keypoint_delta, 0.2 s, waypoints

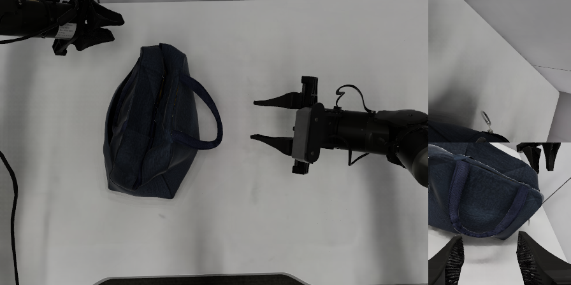R 74 754 338, -87 39 29, 8 -47 88, 43. L -178 780 530, 74 60 31, 54 -80 28, 30. Camera 940, 0 93 37, 100 0 0

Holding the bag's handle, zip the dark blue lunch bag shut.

R502501500499501498501498506 L494499501501496507497503503
